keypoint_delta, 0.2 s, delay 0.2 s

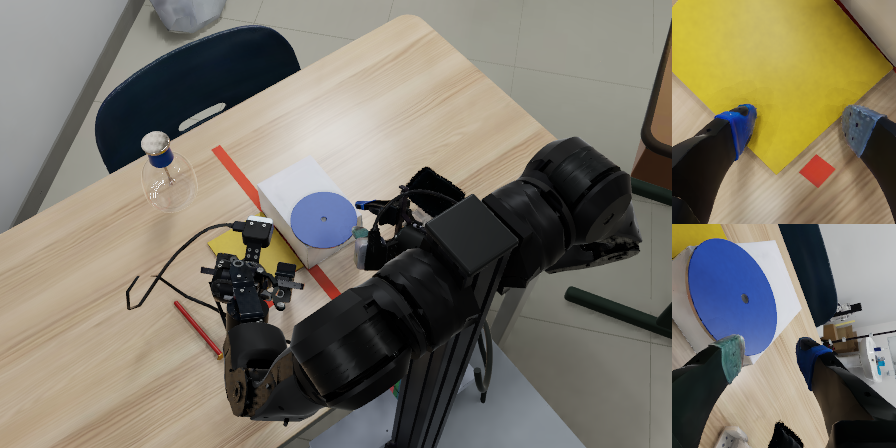R 36 1025 631, -72 32 62, 9 -84 54, 35. L -125 1132 585, 8 85 52, 99 1 -17, 59. Camera 1150, 0 86 52, 100 0 0

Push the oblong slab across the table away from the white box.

R522522485494482505482480482 L506505473505503493496504494
